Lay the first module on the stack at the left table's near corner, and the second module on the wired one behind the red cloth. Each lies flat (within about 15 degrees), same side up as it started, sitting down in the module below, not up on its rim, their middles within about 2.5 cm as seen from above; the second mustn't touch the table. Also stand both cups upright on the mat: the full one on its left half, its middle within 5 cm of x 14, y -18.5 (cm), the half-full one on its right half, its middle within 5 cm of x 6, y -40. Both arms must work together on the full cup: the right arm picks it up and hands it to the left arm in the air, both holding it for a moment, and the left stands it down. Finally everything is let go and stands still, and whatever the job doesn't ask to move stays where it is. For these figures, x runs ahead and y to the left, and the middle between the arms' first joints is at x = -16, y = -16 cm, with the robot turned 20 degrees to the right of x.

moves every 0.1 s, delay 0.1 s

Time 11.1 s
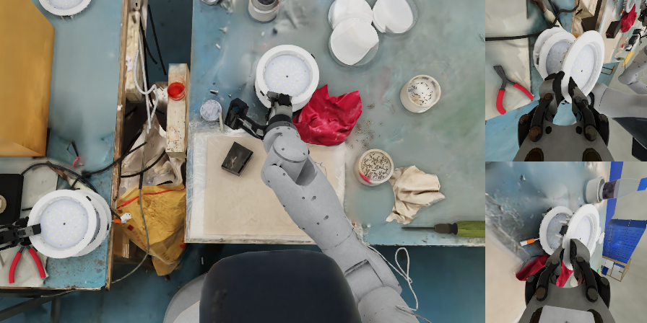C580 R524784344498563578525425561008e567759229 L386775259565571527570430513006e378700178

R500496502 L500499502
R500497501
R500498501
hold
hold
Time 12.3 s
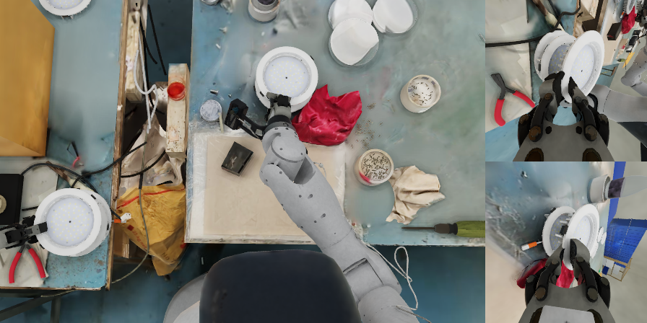C580 R524790345499563578525425561008e567759229 L387782260566569530570429511006e378700180

R500514500 L500513500
R501514499 L500513499
R501513499 L501510499500500500495
R501512499 L501507499
R501508499 L500504499
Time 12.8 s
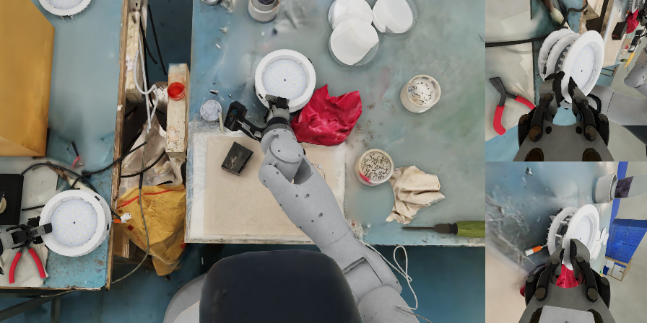C580 R524795345499563578525425561008e567759229 L388787260566569530570429511006e377699183

R501507499 L500504500
R501507499 L500505500
R501509498 L500506499
R501509498 L500507499
R501508498 L500504500
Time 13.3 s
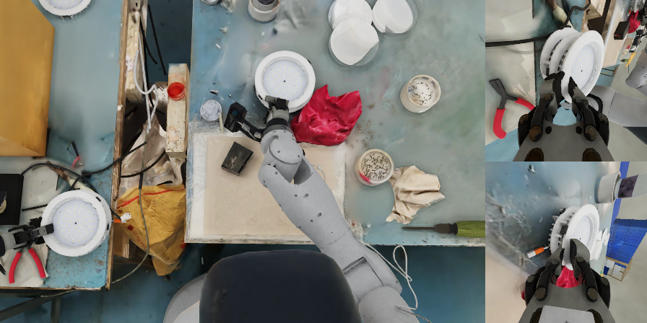C580 R524797345499563578525425561008e567759229 L388790260565569530570429510006e376699185

R502505499
R501503499
R501503499
R501503499
R501503499
R501502499
hold
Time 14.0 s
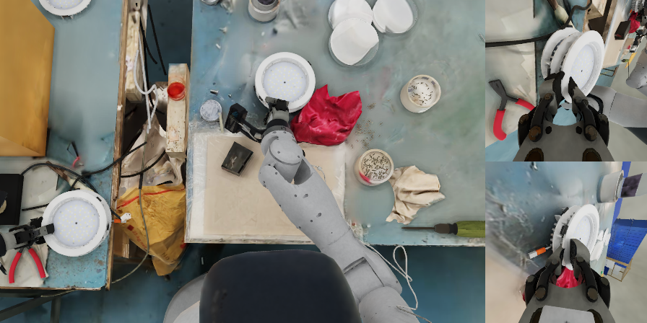C580 R524798345499563578525425561008e567759228 L388790260565570530570429511006e376699185

hold
hold
hold
R500500500499500499514 L500500500501500500514
R500500500499500499513 L500500500501500500511
R499500500500500500510 L500501499500500500508
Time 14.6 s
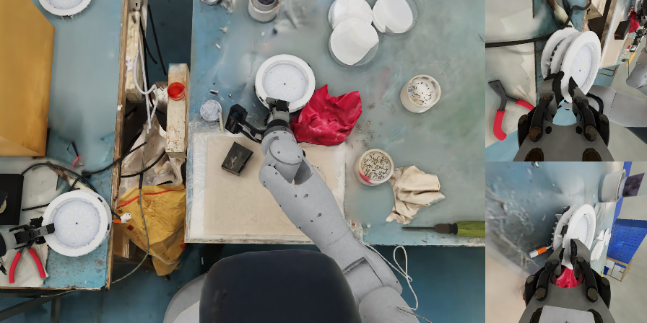C580 R524798345500563577524425562018e567759228 L388790260566569530570429510015e376699185

R499500500
hold
hold
hold
R498497496 L496496499
R496493493 L492492499
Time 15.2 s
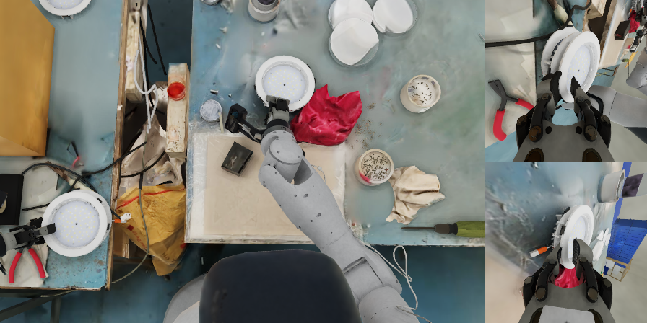C580 R524798345500563577524425562019e567760228 L387789260566569529570429510015e377699184

R492485487 L486484498
R490479483 L483477497
R491473486 L486472499
R494470492 L491470500
R497475497 L497476500
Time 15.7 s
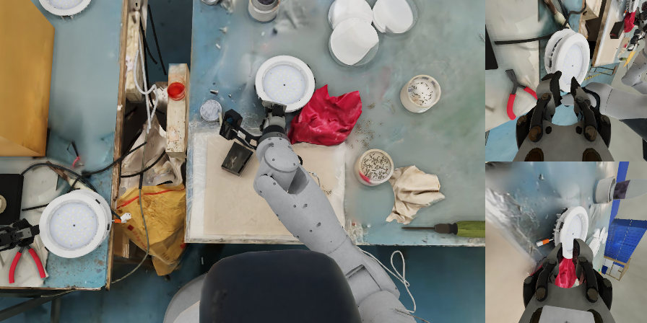C580 R521788339500564577523425562019e565761225 L381778259566570529570430510015e377699181

R498481499 L499482501
R500490500 L500491500
R500495501 L501497500e499495500
Le499495501
hold
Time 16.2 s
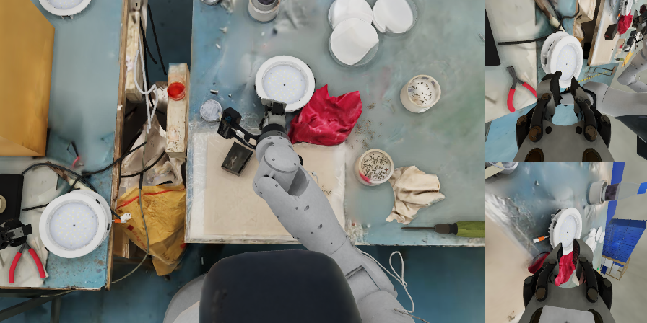C580 R521783338499563577524425562019e564761226 L381774259565569530570429510015e378699179

hold
hold
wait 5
R505498497499500501540
R510497494498500502540
R521497488495502504540
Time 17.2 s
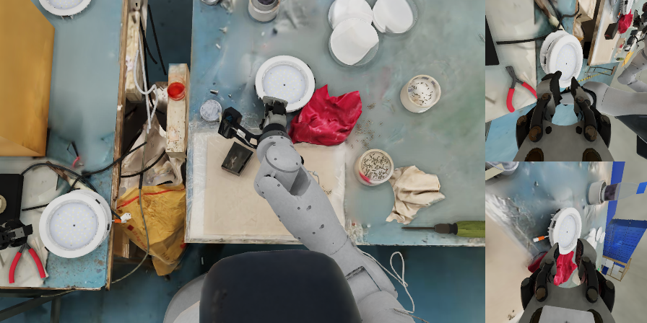C580 R523782337498565576526427563057e566761224 L381774259566569530570429510015e378698179

R528497484494502505540
R532495483494502506540
R532496482494503506540
R532497482494503506525
R531498482493502506511e517502489
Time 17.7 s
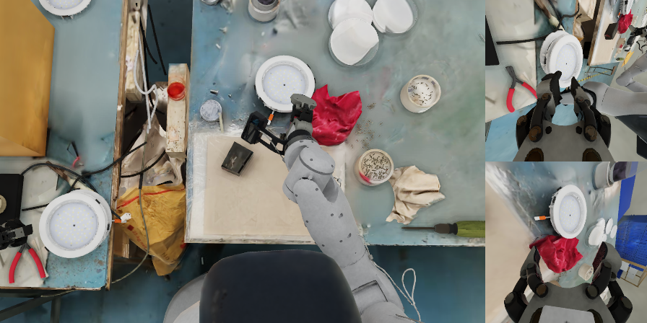C580 R535780328493572569535437569116e570763218 L381774259566569530570429510016e378698179

R532499483493503506500e522501491
R534498484494503505500
R534500483494502505500
R533501482494502505500e528498490
R533502482494503505500e536496492
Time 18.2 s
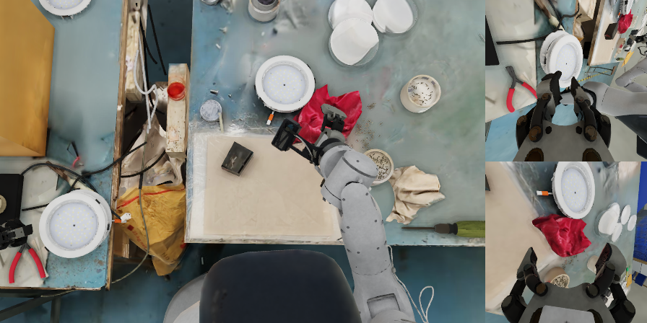C580 R549779319485578560544451575118e578763213 L381774259566569530570429510016e378698179

R536502483494503504500
R535502483494503505500
R533502483494502505500e537490489
R533503482493502505500e545486489
R537503483493502503500
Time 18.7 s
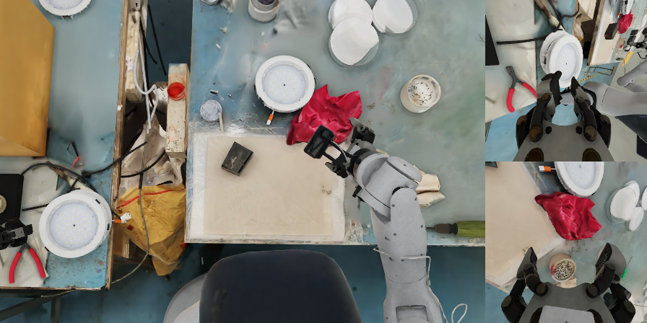C580 R563780310478583552551465578118e593760208 L381774259566569530570429510016e378698179

R537503483494503504500
R534502482494503505500e539480483
R534503481493503505500e544475483
R537504482493502503500
R535506483493503504500
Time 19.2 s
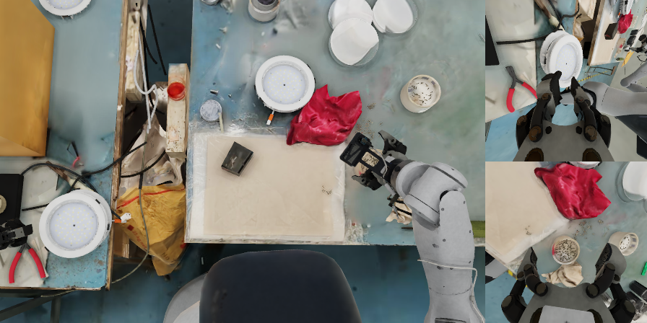C580 R578780301470585543557479580118e610751201 L381774259566569530570429510016e378698179

R530507484493503505500e530475484
R523507488495502503500e530472488
R520511491494501501500
R513514493494501503500
R511513495495502503500e516482497
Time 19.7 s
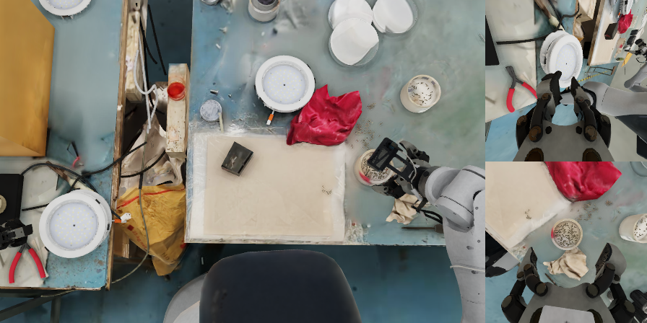C580 R588784295465586536560491579118e620742196 L381774259566569530570429510016e378698179

R508511496496502503500e519478496
R510510494496501501500
R506509496497501501500
R502508499e509488501
R499508500499500501500e510487503
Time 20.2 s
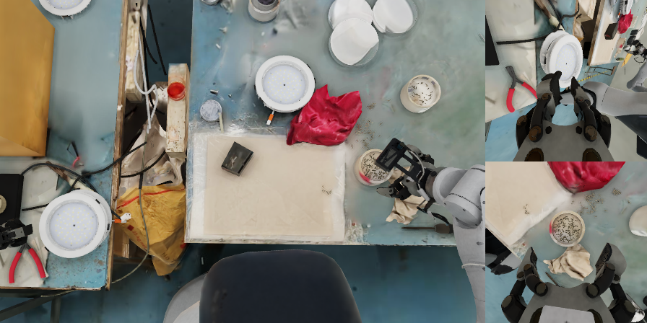C580 R589787295461586534562497578118e625737195 L381774259566569530570429510016e378698179

R501509498497500500500
R501509499
R501505501
R501503501
hold
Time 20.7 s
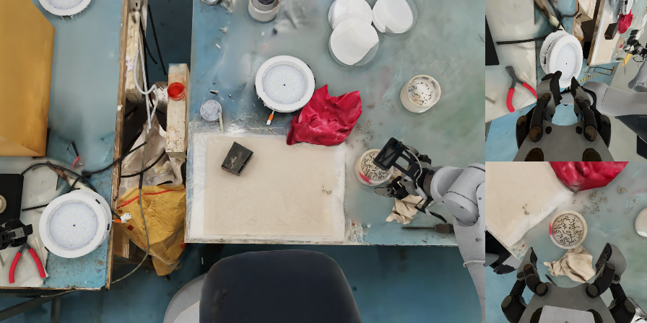C580 R589789294461586532562499578118e626735196 L381774259566569530570429510016e378698179

hold
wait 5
R497506502
R494511504
R491515505
R492515506
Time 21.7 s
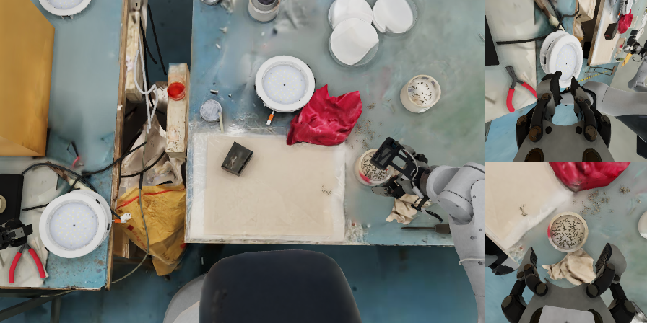C580 R588794296462587532562499578118e625737198 L381774259566569530570429510016e378698179

R493514505
R494511505
R495508504
R497504502e501498503
R498504501e502497502
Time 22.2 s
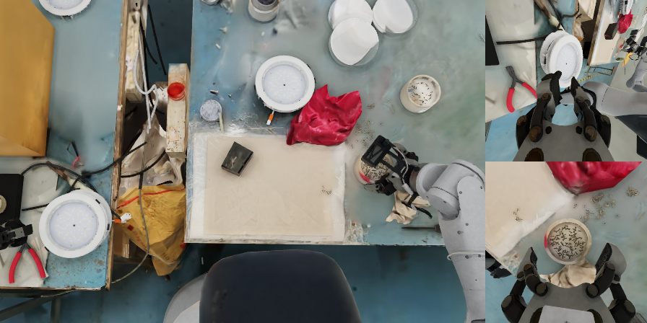C580 R585799298461586532562499578118e623740200 L381774259566569530570429510016e378698179

R499505501
R499505502
R498505503
R498505503
R497504501
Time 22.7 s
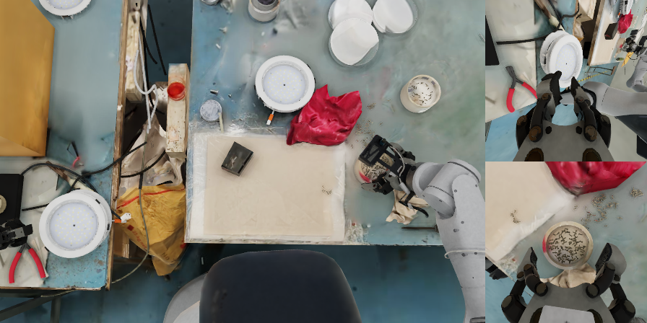C580 R584801299461586532563499578118e622740201 L381774259566569530570429510016e378698179

R498502500
hold
hold
hold
R500500500500500501460 L506498501502500500540
R500500500500500501460 L512497502504501501540
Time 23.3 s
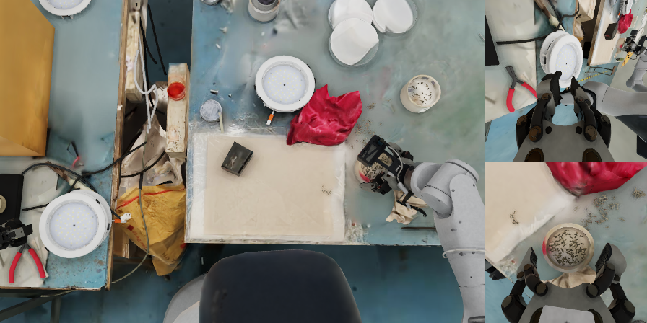C580 R584802299461586532562499578106e622741201 L382773259566569531570429509027e379699177

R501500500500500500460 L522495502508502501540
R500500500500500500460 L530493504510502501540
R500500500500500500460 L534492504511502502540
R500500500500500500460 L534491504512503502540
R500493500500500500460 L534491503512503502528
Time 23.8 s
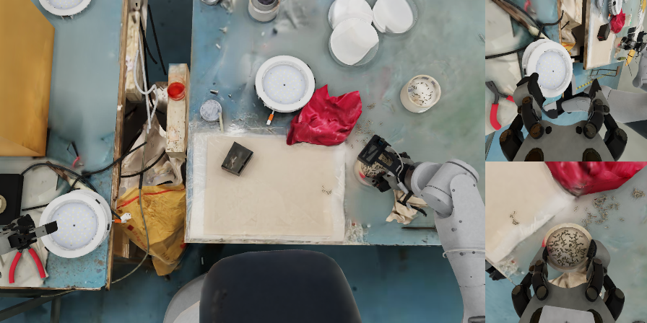C580 R584802299461586532562499578075e622740201 L396770262565565540572431493100e383702168

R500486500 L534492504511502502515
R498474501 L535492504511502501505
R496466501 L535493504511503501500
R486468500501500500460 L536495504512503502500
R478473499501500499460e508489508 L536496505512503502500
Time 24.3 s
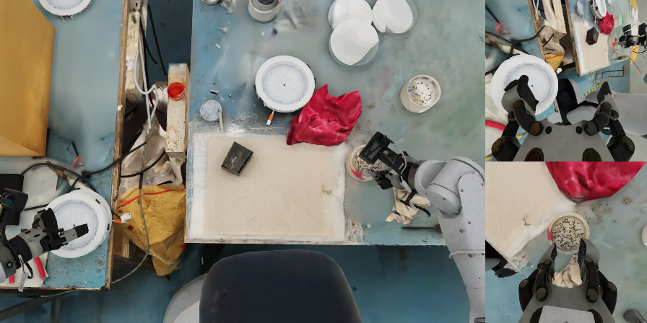C580 R581791298461586532563500577031e624738202 L413767264564558550575438476115e388707160

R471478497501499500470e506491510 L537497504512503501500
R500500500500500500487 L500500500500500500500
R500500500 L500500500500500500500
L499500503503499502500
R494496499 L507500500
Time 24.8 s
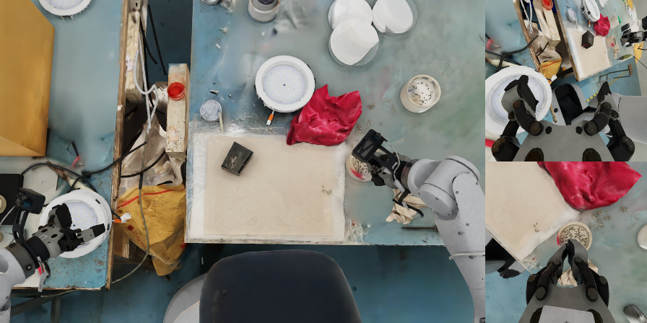C580 R576786298460586532564500577000e626736204 L420766265565554553575441469115e391710157

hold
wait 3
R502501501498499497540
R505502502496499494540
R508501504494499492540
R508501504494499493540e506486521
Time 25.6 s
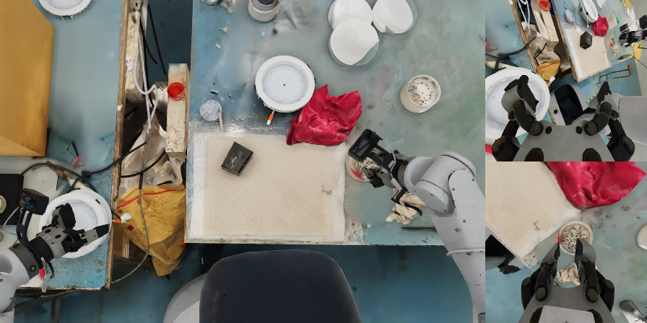C580 R578788297467591526563500578042e626735207 L420766265565554554575441469115e392710156

R506500505496500494540e508483519
R510501504496500493540
R507501503497500495540
R505501503497500496532e503489513
R506502502496499495518e504486515
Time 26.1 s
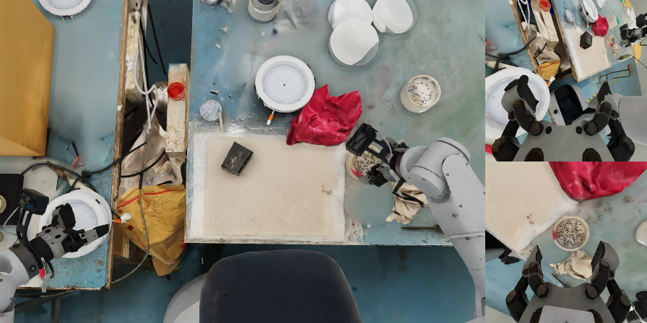C580 R580789298475595519562501578112e627731214 L420766265565554554575441469115e392710156

R508500503497499494506
R505499503499500497500
R501499502
hold
hold
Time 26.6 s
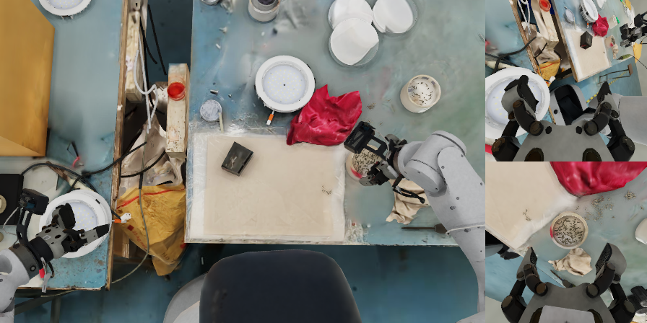C580 R582788299479596516562500579118e627729218 L420766265565554554575441469115e392710156

hold
R500507502
R499513503
R496519502
R495519502e500496505
R495517501e502493506
R501512502
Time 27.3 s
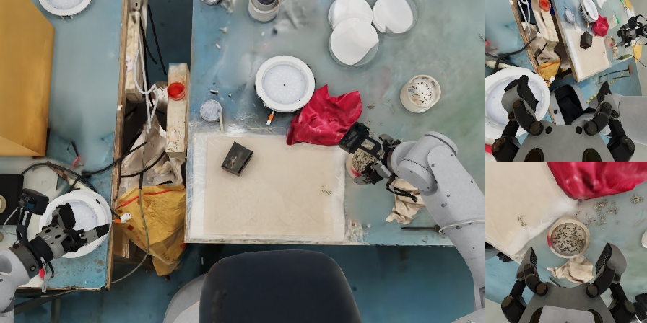C580 R580796300478596516562500579118e627730219 L420766265565554554575441469115e392710156

R501510502
R499506501
R498505500
R499506500e502495503
R499507500e502494504
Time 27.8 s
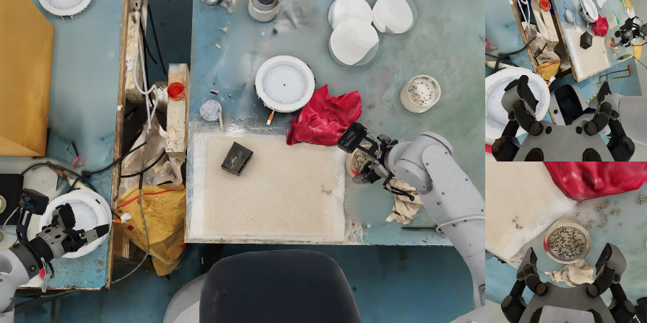C580 R579800301478596517562500579118e626729220 L420766265565554554575441469115e392710156

R501506501
R500505501
R499505501
R499503500
hold
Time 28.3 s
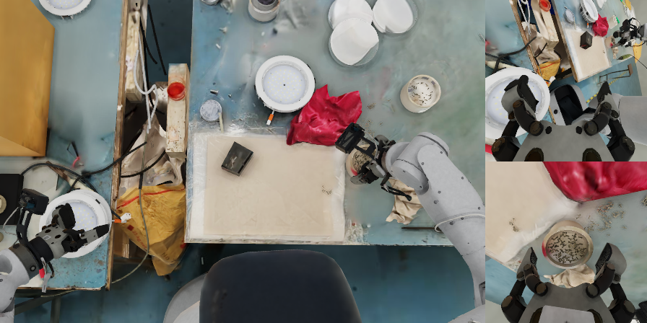C580 R580802301479596517562500579118e627729221 L420766265565554554575441469115e392710156

hold
hold
R500501500500500500460 L503500500
R500501500500500500460 L506499500501501500500
R500500499500500500460 L513498501504502501500
R500500499500500500460 L518497502506502501500
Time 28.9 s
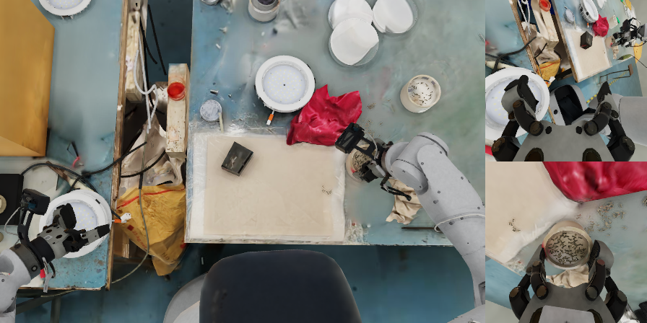C580 R580802301479596517562500579075e627729221 L421767266564554555576443468115e393711156

R500500500500500500460 L524496503507502500500
R500500500500500500460 L525496503507503500500
R500500500500500500460e503493503 L526497503507503501500
Re503492503 L525497503508502501500
R501494500 L525497503508502500500
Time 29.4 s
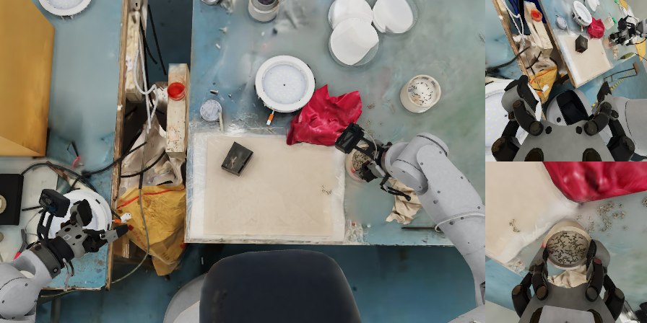C580 R579802301479596517562500579075e627727221 L432766268565548559576449459115e397716154

R501488500 L525498502508503500500
R498475501 L525498502508503501500
R496466502 L525499503507502501500
R487466502 L526499503507502500500
R480471501501501500490 L525499503508502500500
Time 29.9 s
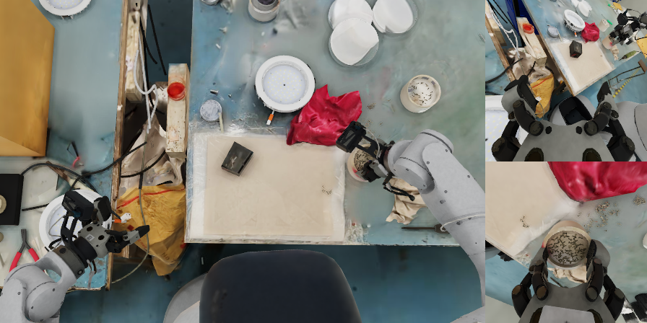C580 R578792300480597516562500578075e628725223 L443767269566542563575457450115e402722152

R471476498e498492513 L525500503508503500500e517518498
R467479498e498492515 L525500503507503500500
R467483497501500501490 L525500504508502500500
R466486496 L525500503508502501500
R464490495501500501490 L525501502507502501500
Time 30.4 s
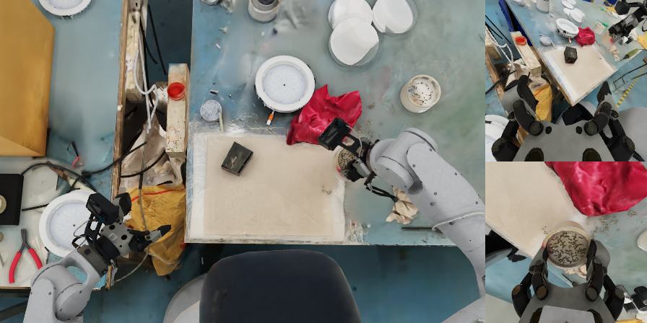C580 R564783298480597516564501577075e626724229 L455768271567535566574465443115e410730151

R463492495e490497520 L525501502507503500500
R462494495501500500490e490494522 L524502503508503500500
R464495496 L523504503507502500500
R464496496501500500490 L523505502507502500500
R463497494 L523505502507502501500
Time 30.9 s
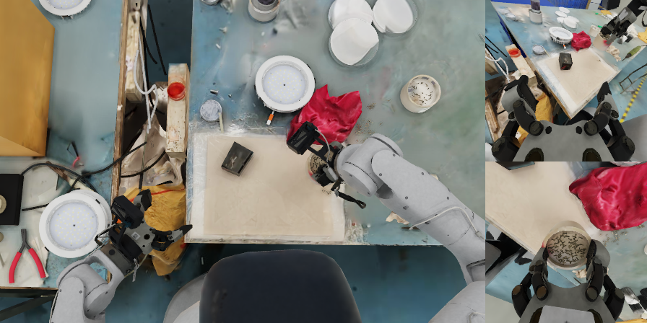C580 R547781296481597517566500575075e619725238 L466770273569527568573475436115e417736152

R463498494e485494523 L522506503507502501500
R463498494500500501490e485490524 L522506503507502500500
R466497496 L522507502507502500500e504508506
R465498496 L523507502506502500500e503507507
R465499496501500499490 L523507502506503501500
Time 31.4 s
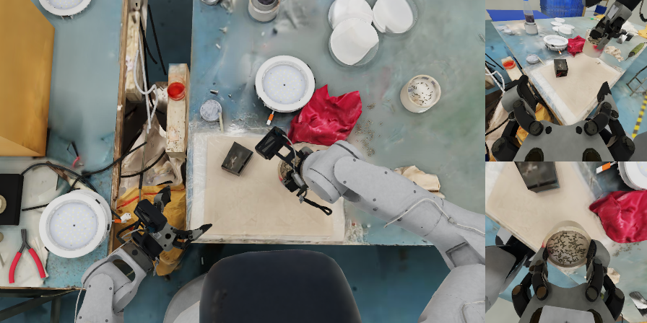C580 R529781293480596517567501575075e610725247 L477774274570519569571485431115e422741154

R465499495e478489524 L522507502507502501500
R465499495501501500490e478485524 L521507503507502501500
R470498498 L520507502506502501500
R480499499 L513504502504501500500
R484499499 L510503501503501500500
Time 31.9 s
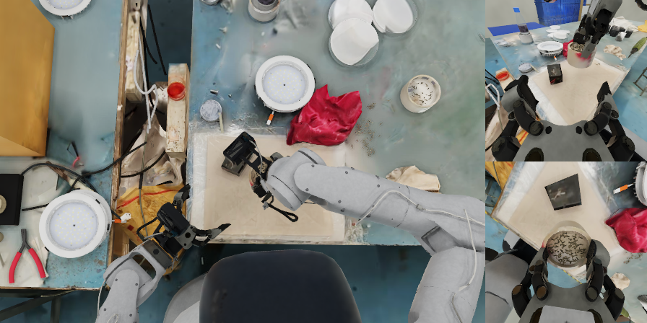C580 R514781290480596517568501574075e600723256 L486777275572513568569494428115e425745157

R486500500e490483514 L508503501
R486500500e490478515 L508502501502501500500
R491499503 L507502501
R493499503 L505502501502500500500
R496500501 L504501500
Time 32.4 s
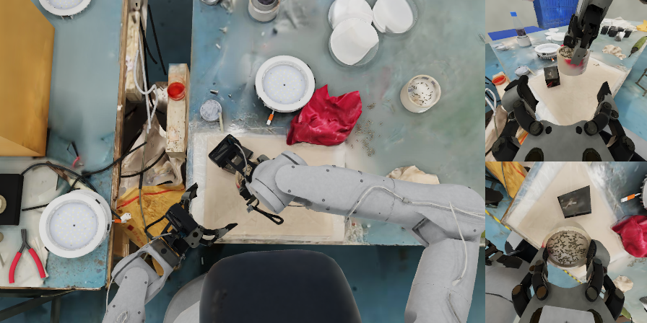C580 R507781289480596517568501574075e595719261 L489778276573510568569497427115e426746159

R497500502e498482508 L503501500
R497500502501501499490e497479509 L502501500501501500500
R498498505 L502501500
R497499503 L503501500
R497500502 L503501500
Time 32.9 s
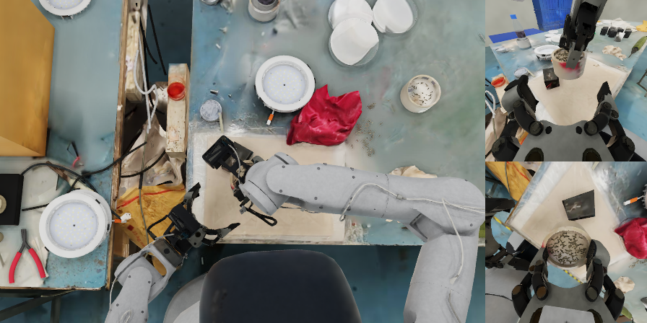C580 R504781288480596517568501574075e593714263 L491778276573509568568498427115e426747160

R499500502e498486505
R501500503e500486504
R504500505
R504500505
R503500504
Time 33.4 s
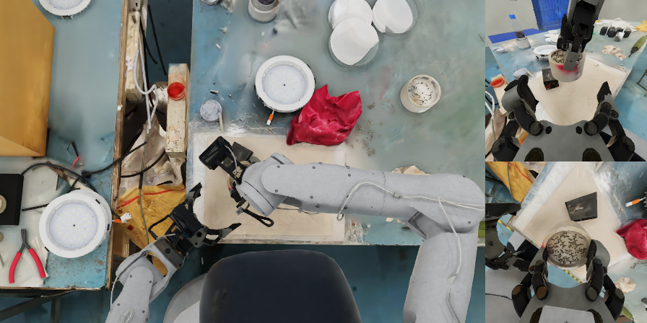C580 R503781288480597517568501574075e592713264 L491778276573509568568498427115e426747160

R503500504
R503500503
R502500502
hold
hold
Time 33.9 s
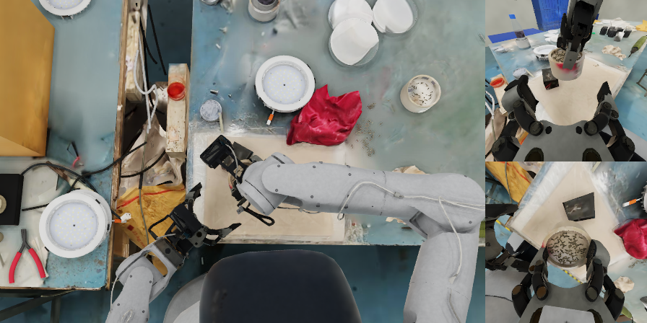C580 R504781289481596518568500573075e592712264 L491778276573509568568498427115e427747160

hold
L505500505
L509500509
L517499517
L521499520
L516498515
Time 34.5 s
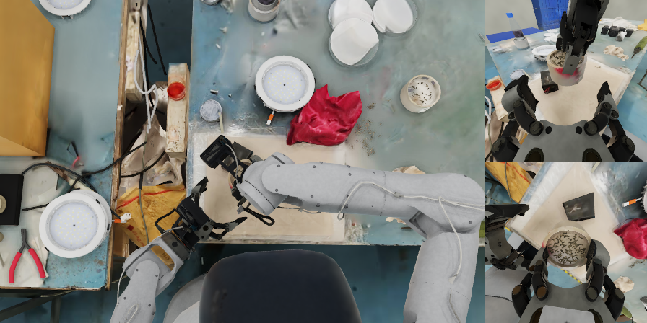C580 R504781289481596518568500573075e592712264 L498778282573510568568498427115e430751165

L512498513
L512500512
L512499512
L509499509
L507499508
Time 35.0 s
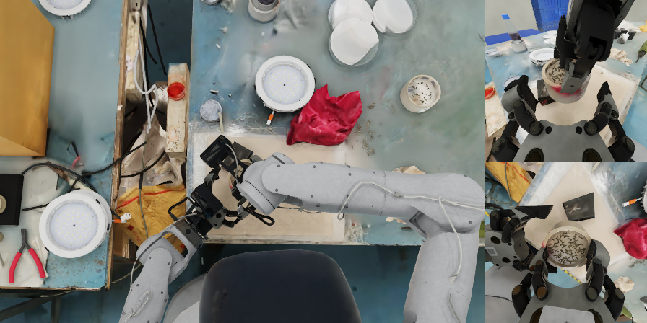C580 R504781289481596518568500573075e592712264 L503778287573510568568498427115e434754170

L505499504
L504500503
L504500504
L504500505
L504500505
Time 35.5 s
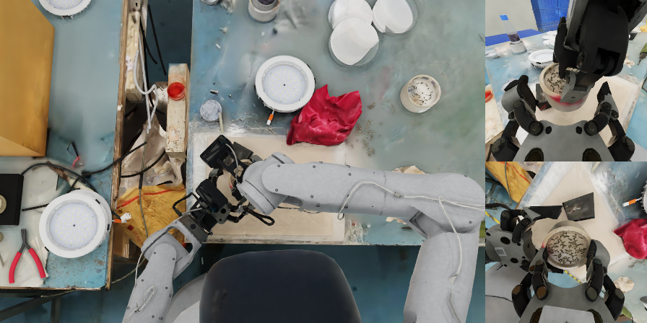C580 R504781289481596518568500573075e592712264 L505778290573510568568498427115e436756172

L505500505
L503499503
hold
hold
hold
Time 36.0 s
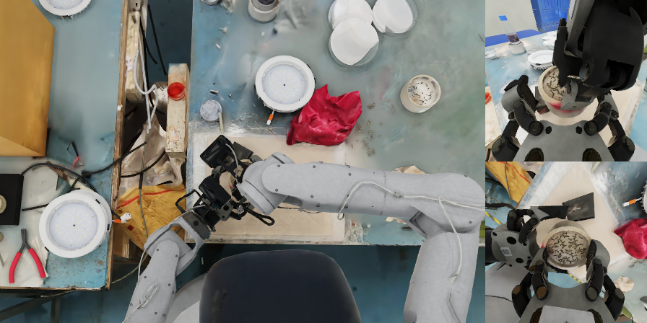C580 R504781289481596518568500573075e592712264 L506778291573510568568498427115e437756173

hold
L500500500501500501460
L500500500501500501460
L500500499500500500460
L500500500500500500460
L499500500500500500460
